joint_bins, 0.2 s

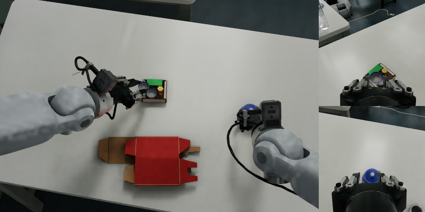R joints 44 32 -100 109 121 -14 37, 570 -255 91, 63 6 -78, 12 -99 2, 40. L joints -38 -56 100 -91 -103 12 -9, 626 32 73, 52 -48 -71, -68 -73 -1, 30. Camera 104 -50 1204, 38 3 -92, 7 -100 0

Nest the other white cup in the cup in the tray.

119 112 133 140 122 136 142 125 133 123 122 130 127 131 123 55
